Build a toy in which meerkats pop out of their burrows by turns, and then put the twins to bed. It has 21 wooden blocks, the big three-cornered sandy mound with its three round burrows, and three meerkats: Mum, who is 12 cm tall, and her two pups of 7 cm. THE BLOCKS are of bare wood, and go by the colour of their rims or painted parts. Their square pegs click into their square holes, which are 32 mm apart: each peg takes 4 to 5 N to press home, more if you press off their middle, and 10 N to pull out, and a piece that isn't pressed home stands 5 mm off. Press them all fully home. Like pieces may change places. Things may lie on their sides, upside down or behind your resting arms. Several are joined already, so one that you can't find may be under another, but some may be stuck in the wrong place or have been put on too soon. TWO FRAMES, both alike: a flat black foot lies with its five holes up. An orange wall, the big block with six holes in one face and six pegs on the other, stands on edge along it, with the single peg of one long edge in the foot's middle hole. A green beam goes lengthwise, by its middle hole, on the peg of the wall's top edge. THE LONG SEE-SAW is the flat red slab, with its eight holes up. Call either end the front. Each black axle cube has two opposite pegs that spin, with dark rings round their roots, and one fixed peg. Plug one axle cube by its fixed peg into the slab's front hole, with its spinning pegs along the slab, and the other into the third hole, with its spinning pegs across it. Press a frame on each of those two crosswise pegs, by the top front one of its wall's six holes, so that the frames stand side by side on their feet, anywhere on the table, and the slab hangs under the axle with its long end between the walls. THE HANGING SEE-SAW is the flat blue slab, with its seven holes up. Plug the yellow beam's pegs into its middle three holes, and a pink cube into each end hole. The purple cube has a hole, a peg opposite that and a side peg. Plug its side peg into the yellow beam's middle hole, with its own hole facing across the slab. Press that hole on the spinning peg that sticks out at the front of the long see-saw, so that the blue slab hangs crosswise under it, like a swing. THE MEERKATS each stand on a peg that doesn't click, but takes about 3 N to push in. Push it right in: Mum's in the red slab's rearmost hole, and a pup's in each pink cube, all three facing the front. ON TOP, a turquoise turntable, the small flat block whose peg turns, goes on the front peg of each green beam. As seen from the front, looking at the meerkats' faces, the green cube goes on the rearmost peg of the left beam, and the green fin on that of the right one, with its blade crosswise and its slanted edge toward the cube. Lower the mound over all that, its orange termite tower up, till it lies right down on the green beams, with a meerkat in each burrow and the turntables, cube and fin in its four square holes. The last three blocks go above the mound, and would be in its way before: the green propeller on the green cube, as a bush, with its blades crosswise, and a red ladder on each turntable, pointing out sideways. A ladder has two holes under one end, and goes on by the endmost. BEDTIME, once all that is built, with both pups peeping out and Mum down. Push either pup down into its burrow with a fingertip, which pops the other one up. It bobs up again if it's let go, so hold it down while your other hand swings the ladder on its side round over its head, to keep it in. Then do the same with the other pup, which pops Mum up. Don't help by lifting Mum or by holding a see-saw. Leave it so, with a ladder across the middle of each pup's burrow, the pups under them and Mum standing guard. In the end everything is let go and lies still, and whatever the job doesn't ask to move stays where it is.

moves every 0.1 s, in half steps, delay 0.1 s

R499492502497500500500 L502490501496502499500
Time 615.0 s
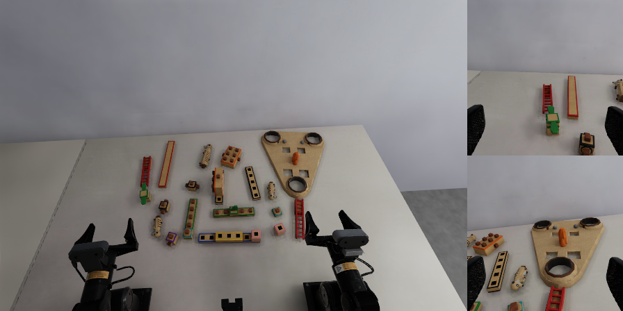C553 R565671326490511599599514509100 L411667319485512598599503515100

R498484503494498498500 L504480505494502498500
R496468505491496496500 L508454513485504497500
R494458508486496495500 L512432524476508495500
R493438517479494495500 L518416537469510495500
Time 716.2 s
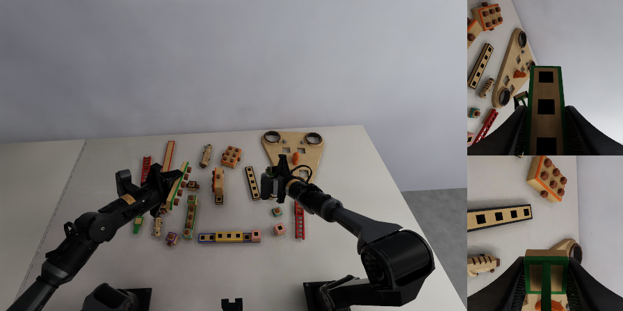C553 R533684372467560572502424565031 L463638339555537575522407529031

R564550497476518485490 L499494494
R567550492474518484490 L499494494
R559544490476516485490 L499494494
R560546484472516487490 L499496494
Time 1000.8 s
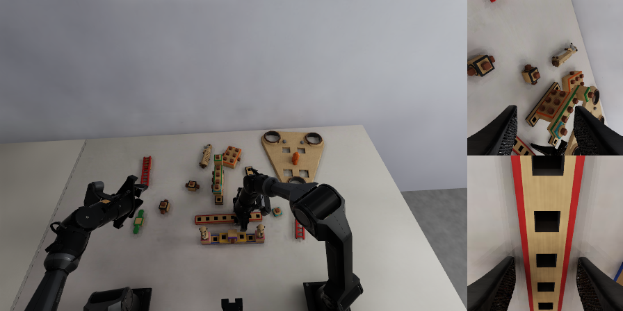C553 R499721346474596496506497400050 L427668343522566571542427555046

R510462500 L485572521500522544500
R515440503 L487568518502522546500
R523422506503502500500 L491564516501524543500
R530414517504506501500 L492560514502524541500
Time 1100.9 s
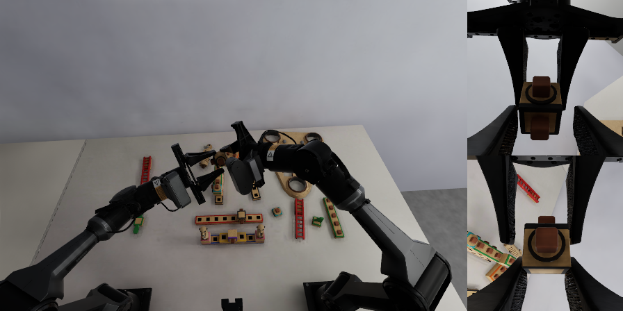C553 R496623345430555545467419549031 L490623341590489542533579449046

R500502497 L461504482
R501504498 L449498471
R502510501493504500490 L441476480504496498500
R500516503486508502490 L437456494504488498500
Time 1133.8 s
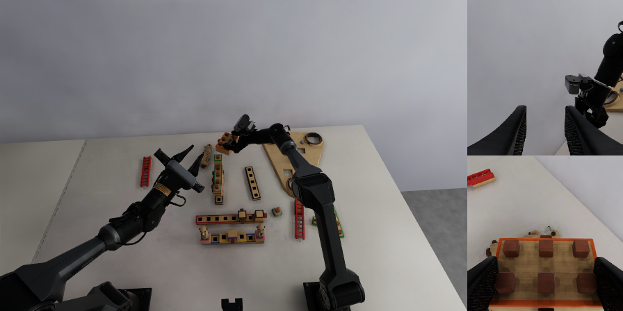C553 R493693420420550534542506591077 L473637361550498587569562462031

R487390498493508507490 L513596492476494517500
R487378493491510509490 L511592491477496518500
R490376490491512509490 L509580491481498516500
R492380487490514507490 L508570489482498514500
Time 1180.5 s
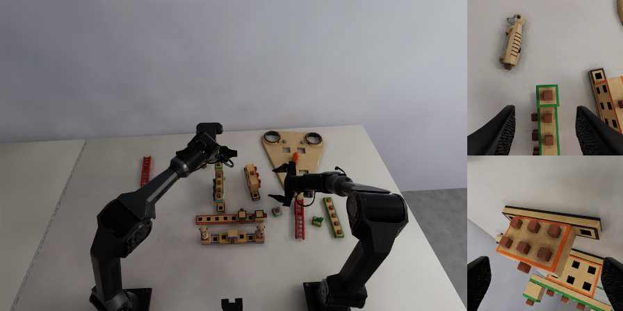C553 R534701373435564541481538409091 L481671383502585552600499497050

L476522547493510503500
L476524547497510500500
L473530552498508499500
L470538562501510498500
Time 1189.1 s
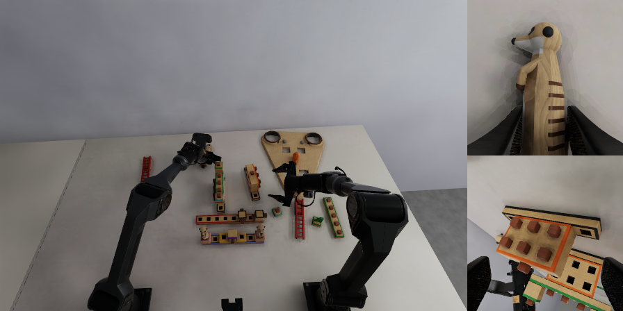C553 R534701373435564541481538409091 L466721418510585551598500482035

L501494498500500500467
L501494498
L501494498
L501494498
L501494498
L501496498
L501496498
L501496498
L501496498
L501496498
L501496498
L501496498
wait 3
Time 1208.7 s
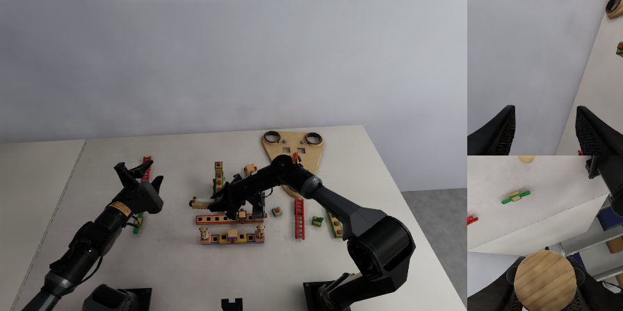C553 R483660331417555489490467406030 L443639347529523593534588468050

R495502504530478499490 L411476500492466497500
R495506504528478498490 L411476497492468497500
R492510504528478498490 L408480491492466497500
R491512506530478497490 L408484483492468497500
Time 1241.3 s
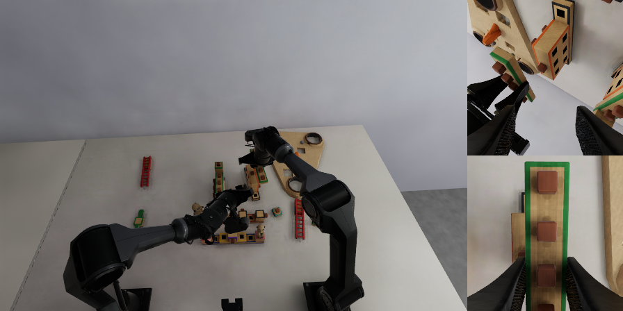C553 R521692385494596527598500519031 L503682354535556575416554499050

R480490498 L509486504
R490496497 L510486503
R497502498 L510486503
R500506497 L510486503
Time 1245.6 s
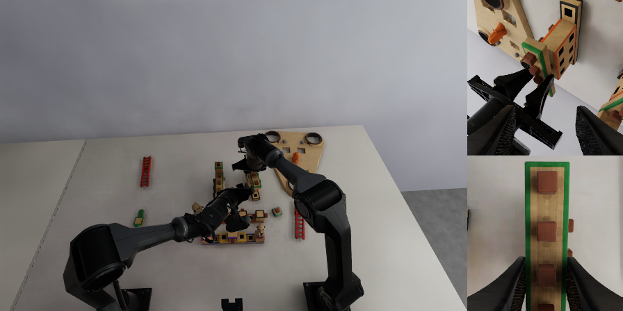C553 R516698383496596527598498520031 L504681355537555575417556499050

R498510499
R498512499
R500508500
R501508498
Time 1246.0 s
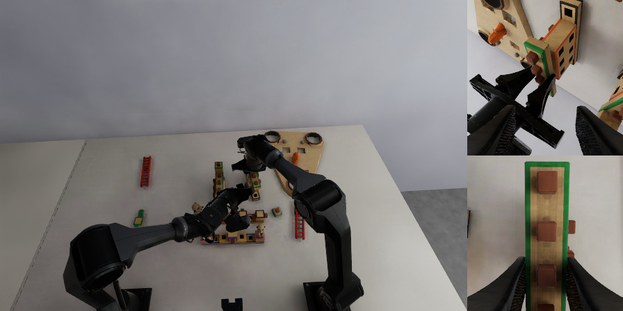C553 R515698383496596528598498520031 L504681355537555575417556499050

R501508498
R501508498
R501508498
R501508498
R501508498
R501506498
R501506498
R501506498
R501506498
R501506498
R501506498
R501506498
R505504494496500499490
R508502489494502498490
R509500487494502498490
R509500484494502498490
R509502484494502498490
R509502484494502498490
R507502483494502498490
R506502485494502498490
R507502487494502498490
R505502489494502498490
R504502491494502498490
R503504492494502498490
R503506492
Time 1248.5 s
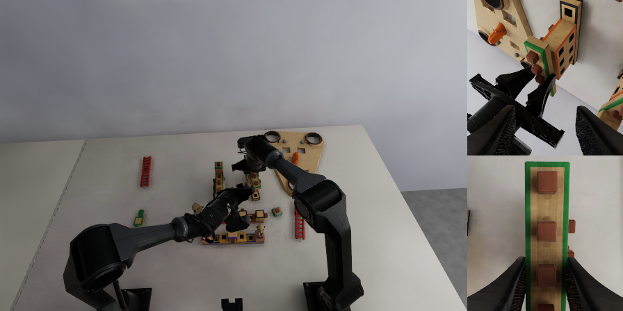C553 R515699383496596528598498520031 L504681355537555575417556499050

R503506492
R503506492
R504506491
R504506491
R504506491
R504506491
R504506491
R503506492
R502506494
R502506494
R502504494
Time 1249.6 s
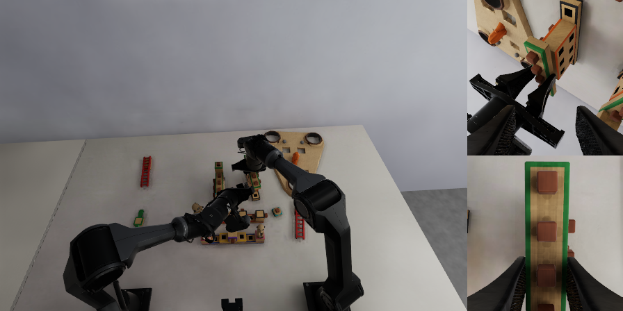C553 R515699383496596527598498519031 L504681355537555575417556499050

R502506494
R504506495
R502506494
R502504494
R504504495
R502506494
R501506496
R506500492
R511496488496500499490
R511498485
R509498484
R507498487
R504498488
R504498491
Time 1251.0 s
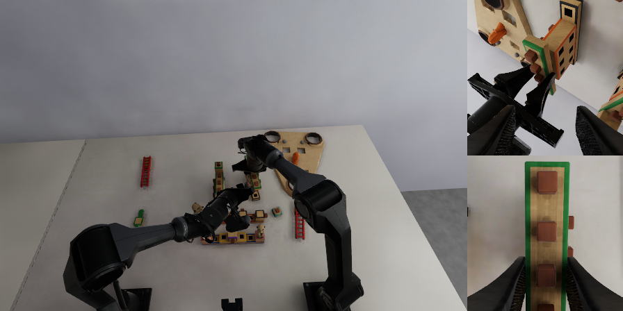C553 R516699383497596526598498519031 L504681355537555575417556500050

R503498492
R504498495
R504498495
R502502497
R501504498
R501504498
R501504498
R501504498
R500504497
R500504497
R501504498
R501504498
hold
R501504498
R501504498
R501504498
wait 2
R501498496
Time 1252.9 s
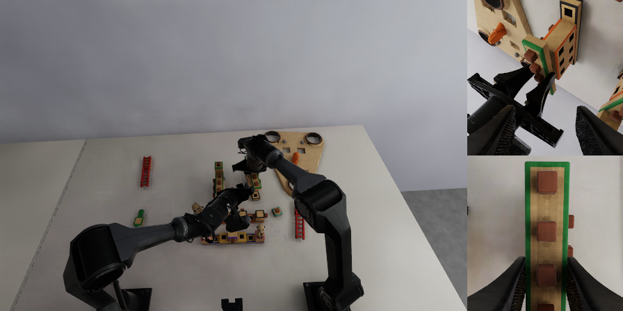C553 R516699382497597526598498519031 L504681355537555575417556500050

R500494493497500500490
R501494491
R501494491
R503494492
R505494494
R504496495
R504496495
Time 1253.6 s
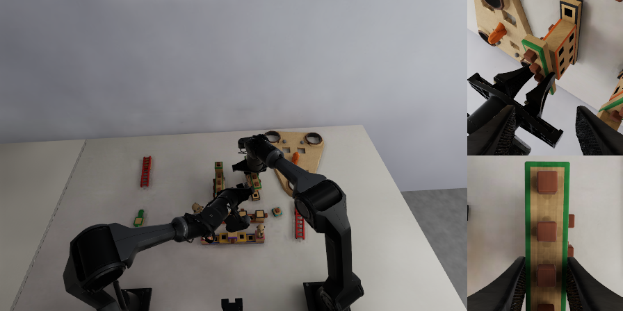C553 R516699382496597525598499520031 L504681355537555575417556500050

R502496497
R501496498
R501500498
R501502498
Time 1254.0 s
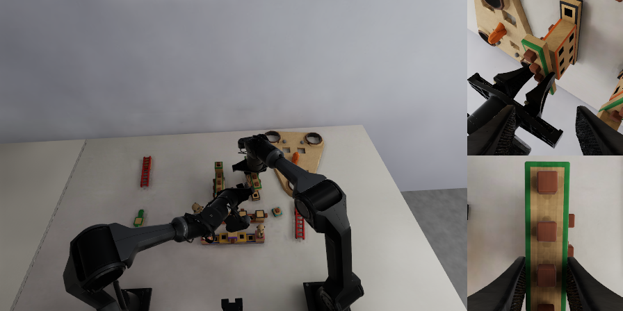C553 R516698382496597525598499520031 L504681355537555575417556500050

R501502498
R500502500
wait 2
R500494503503500500490
R498484506504500501490
R497480508506500502490
R497476508506500502490
R495478506505500504490
R495478506505500504490
R497478508508500503490
R497478508508500503490
R497478508506500502490
R498478506
R498478506506500502490
R497478508508500503490
R497478508508500503490
R497478508506500502490
R498480506
R496478505506500502490
R497478508508500503490
R498482506506500502490
R499488504
R499488502
R499488502
R500488503
R500488503
R500486503
R499488502
R499488502
R500488503
R500486503
R500488503
R499488502
R499488502
R499488502
R500490503
R501494506
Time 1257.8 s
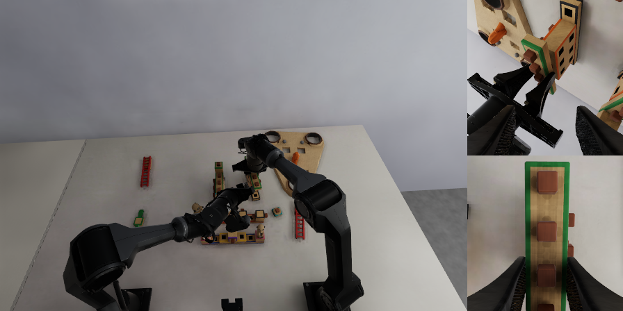C553 R516698382496597525598499520031 L504681355537555575417556500050

R503496507
R501500508
R500502507
R500506510
R501506508
R501504508
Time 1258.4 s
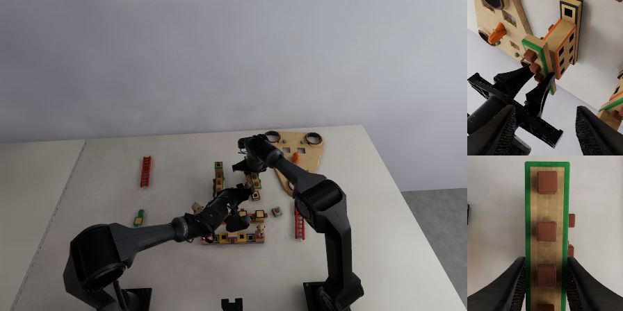C553 R516699382496597525598499520031 L504681355537555575417556500050

R503504507
R503504507
R503504507
R503504507
R503504507
R503504507
R501504506
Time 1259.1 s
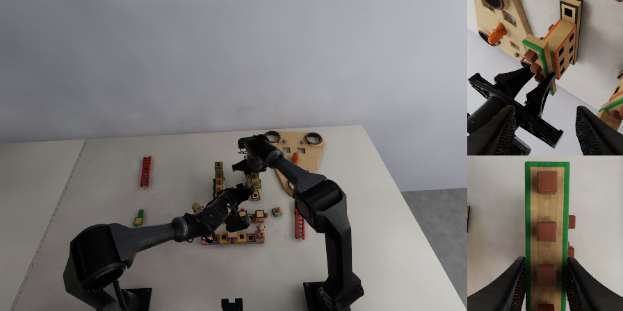C553 R516699383496597526598499520031 L504681355537555575417556500050

R502504504
R502504504
R502504504
R503504502
R502504504
R503504502
R503504502
R502504504
R503504502
R507504497500500497490
R509504494495502496490
R510504493
R510504490
R507504493
R506504492
R506504495
R505504496
R505504496
R504506498
R503508500
R503508500
R503508500
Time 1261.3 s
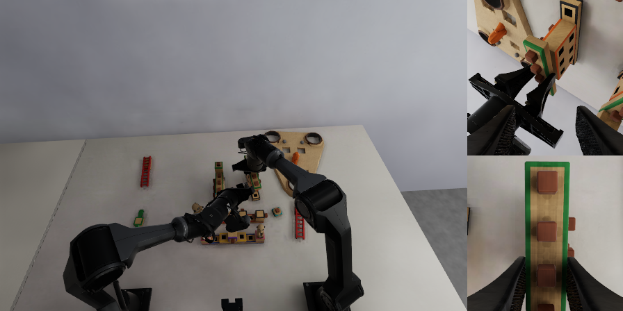C553 R516699383495596526598499520031 L504681355537555575417556500050

R504508498
R504508498
R504508498
R503508500
R504508498
R504508498
R504508498
R504508498
R504508498
R504508498
R504508498
R504508498
R508502496
R510498493
R511498491
R513498489
R510500490
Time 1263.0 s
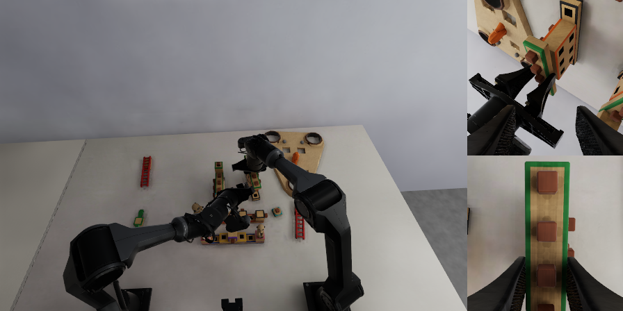C553 R516699383496596526598499520031 L504681355537555575417556500050

R508500489
R507500493
R507500493
R506500495
R505500496
R505504496
R507506497
R507506497
R505506496
R507506497
R505506496
R505506496
R505506496
R505506496
R505506496
R505504496
R504504498
R504504498
R504504498
R504504498
R505498494
R504492491497500498490
R504494491
R505494489
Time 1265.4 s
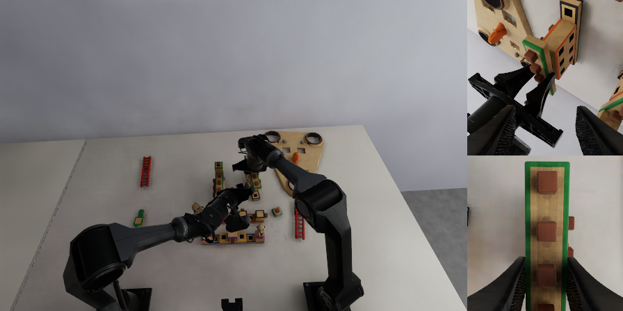C553 R516699383496597526598499520031 L504681355537555575417556500050

R506494492
R506494492
R505494494
R505496494
R505496496
R504496498
R504500498
R503502500
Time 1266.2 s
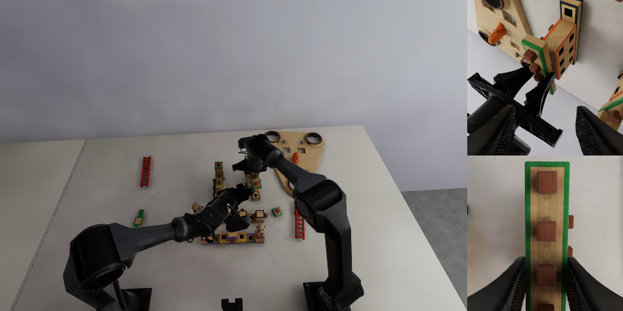C553 R516699383496597525598499520031 L504681355537555575417556500050

R503502500
R504502498
R504502498
hold
R504502498
R503502500
R504502498
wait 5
R503502500
R500494500500500500490
R498484503504500501490
R496480505
R495478504506498502490
R495478504
R495478504
R495478504
R495478504
R495478504
R495478504
R495478504
R495478504
R495480504
R495480504
R495482504
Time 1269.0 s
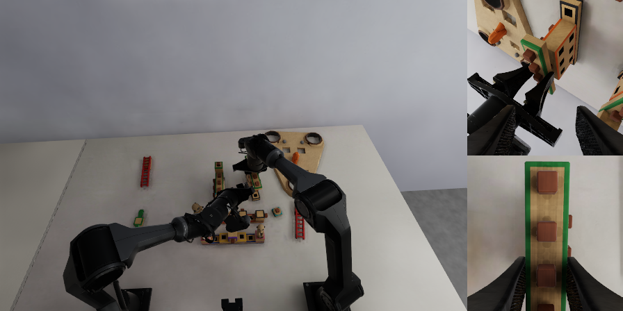C553 R516699383497597525598498520031 L504681355537555575417556500050

R495482504
R495482504
R495482504
R495482504
R494482505
R494482505
R494484505
R494484505
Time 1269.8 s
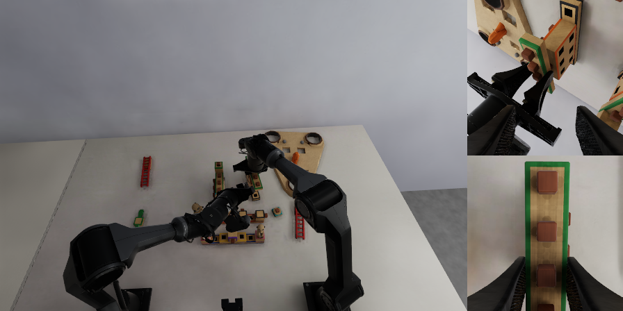C553 R517698382497597525598498520031 L504681355537555575417556500050

R494484505
R494484505
R492484504
R492486504
R494488505
R494490505
R496490505
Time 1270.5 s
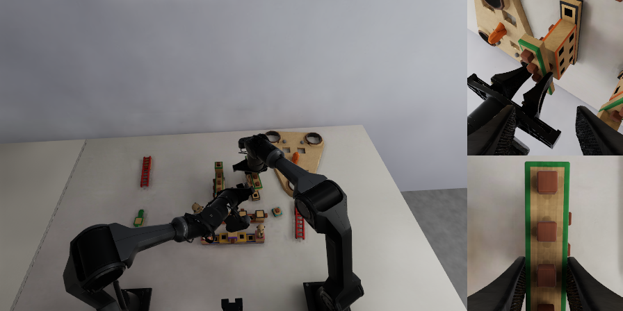C553 R517698382497597525598498520031 L504681355537555575417556500050

R496490505
R494490505
R494492505
R496492505
R496492505
R496492505
R495492506
R496492505
R496492505
R493492507
R491492509
R491492509
R494494505
R495498504
R495500504
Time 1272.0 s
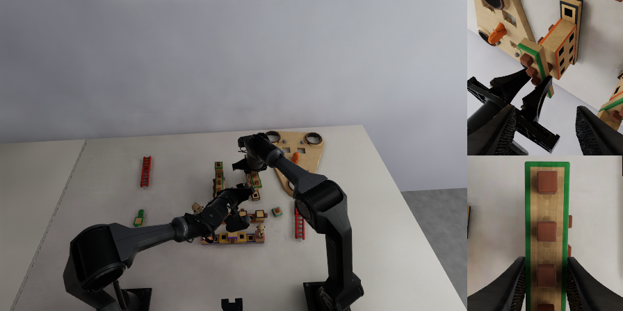C553 R516697382497596526598498520031 L504681355537555575417556500050

R496500505
R496498505
R496498505
R496500505
R496500505
R495500504
R496500505
R496500505
R496500505
R495504504
R495508504
R492510504
R492514504
R492518504
R491520506
R494516505
R494512505
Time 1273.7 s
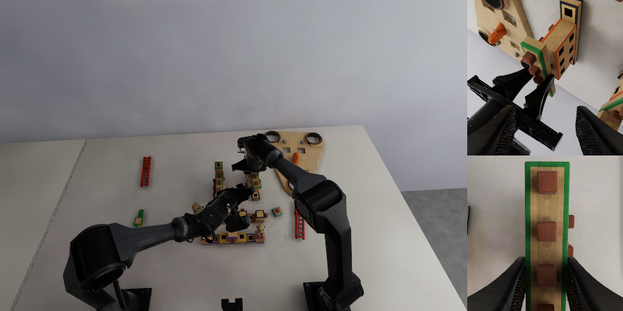C553 R516698382497597526598498520031 L504681355537555575417556500050

R494510505
R494508505
R495508504
R494508505
R494508505
R494508505
R494508505
R494508505
R495506504
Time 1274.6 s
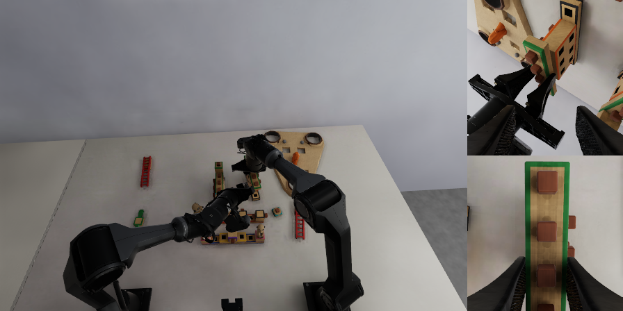C553 R515698382497597526598498520031 L504681355537555575417556500050

R498504503
R499504502
R499504502
R499504502
R499504502
R499504502
R500504500
R499504502
R499504502
R500504500
R500500500
R501494498
R501490498
R504486498
R504488498
R504488498
R504488498
R504488498
R502488497
R501488498
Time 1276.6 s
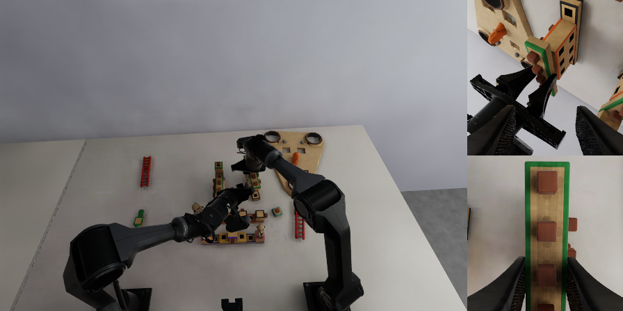C553 R515698383497596526598498520031 L504681355537555575417556500050

R503490500
R502490501
R500490500
R501490498
R501492498
R501492498
R501494498
R501494498
R501494498
R501494498
R501494498
R501494498
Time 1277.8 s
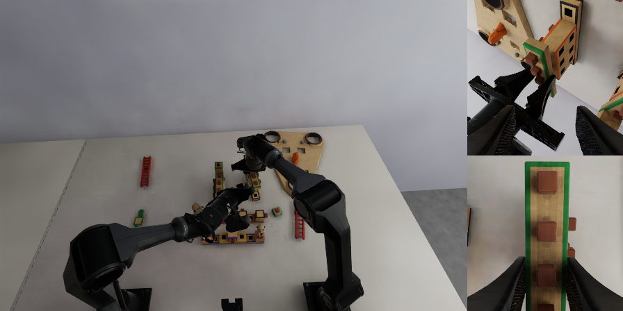C553 R515698383497596527598498520031 L504681355537555575417556500050

R501496498
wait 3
R502502501
R503504502499500504490
R500506503
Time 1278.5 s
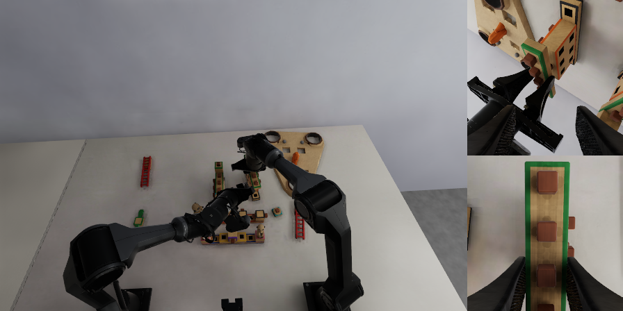C553 R515697383496596526598498520031 L504681355537555575417556500050

R500510503
R501512506
R500512507
R500510507
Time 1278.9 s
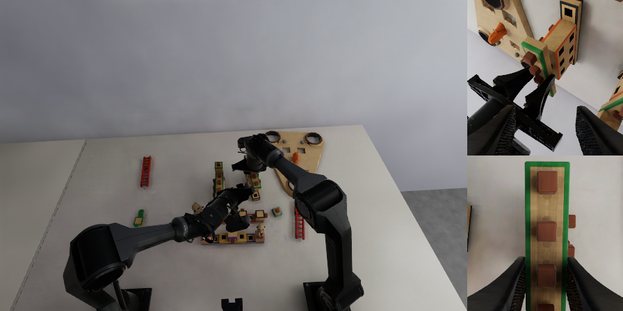C553 R516698382496597526598499520031 L504681355537555575417556500050

R498510506
R499510504
R499510504
R499510504
R499508504
R499508504
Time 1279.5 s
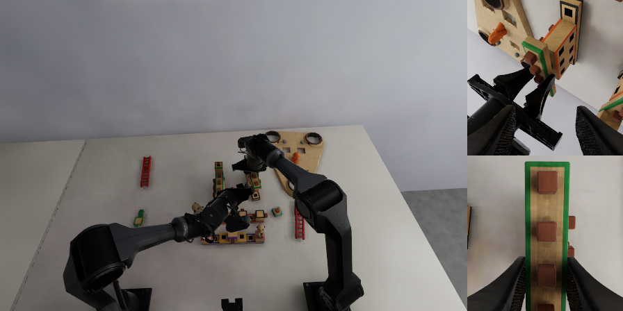C553 R516698383495596526598499520031 L504681355537555575417556500050

R498508503
R498508503
R499508502
R499508502
R499508502
R498506503
R498506503
R499506502
R499506502
R499506502
R499506502
R504504498498500499490
R506504495497500498490
R507504493
R507504493
R506502492
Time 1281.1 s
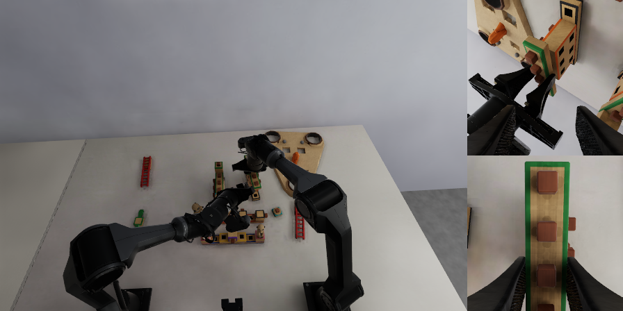C553 R516698383495596526598500520031 L504681355537555575417556500050

R503500492
R504502495
R502502497
R501502498
hold
R500504500
R500508500
R500508500
R500508500
R500506500
R500506500
R501508498
R501506498
R501506498
R501508498
R501508498
R501508498
R501506498
R501508498
R501506498
R504502498
R508496496
R509498494
R510498493
R506498492
R504498491
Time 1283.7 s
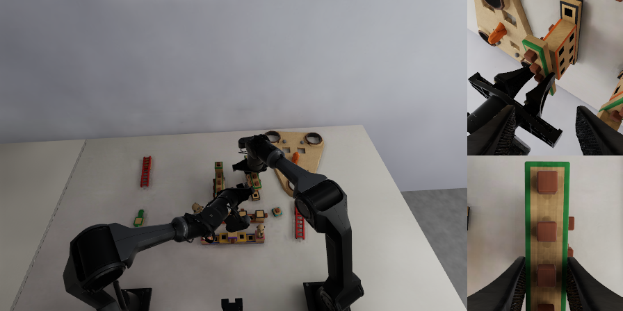C553 R516699383495596526598500520031 L504681355537555575417556500050

R504500495
R502500497
hold
R501500498
R501502498
R500506500
R500506500
R501506498
R501504498
R501506498
R501506498
R501506498
R501504498
R501506498
R501506498
R501504498
R501504498
R501504498
R501506498
R500500500 L498504499
R499494502501500498490 L500506497497498500500
R498488503 L498510499
R499490502 L498510499
